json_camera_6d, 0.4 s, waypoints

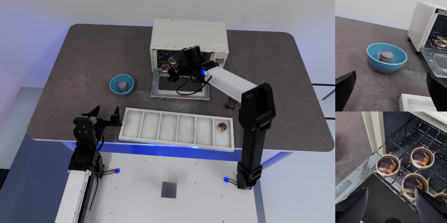R 35 -195 944, -48 -18 86, 78 -54 32, 58. L -252 -11 848, 20 -76 62, 97 5 -25, 88. Camera 857, 2 -49 -87
{"right": {"position": [0.035, -0.195, 0.944], "rotation": [-0.404, -0.824, -0.398, 0.782, -0.537, 0.318], "gripper": 0.058}, "left": {"position": [-0.252, -0.011, 0.848], "rotation": [-0.162, -0.653, -0.740, 0.967, 0.046, -0.252], "gripper": 0.088}}

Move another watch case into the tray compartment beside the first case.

{"right": {"position": [-0.006, -0.216, 0.989], "rotation": [-0.405, -0.881, -0.242, 0.839, -0.464, 0.284], "gripper": 0.058}, "left": {"position": [-0.252, -0.011, 0.848], "rotation": [-0.163, -0.653, -0.740, 0.966, 0.046, -0.253], "gripper": 0.088}}
